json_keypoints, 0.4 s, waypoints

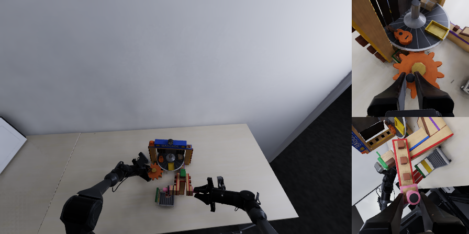R 192 -122 199, 28 88 -38, -62 -14 -77, 26. L 364 136 96, 42 -50 -76, -76 -65 1, 15. Camera -40 7 971, 69 -4 -72, -3 -100 2
{"right": {"points": [157.6, -227.7, 244.8, 205.9, -119.0, 216.8, 177.6, -125.2, 181.4]}, "left": {"points": [313.9, 196.4, 187.5, 350.5, 125.2, 96.4, 377.0, 147.7, 96.1]}}

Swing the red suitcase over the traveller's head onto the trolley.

{"right": {"points": [150.9, -229.3, 216.5, 198.7, -120.2, 189.5, 182.2, -132.5, 148.8]}, "left": {"points": [312.5, 194.9, 186.8, 350.6, 125.3, 95.4, 373.8, 145.1, 95.1]}}
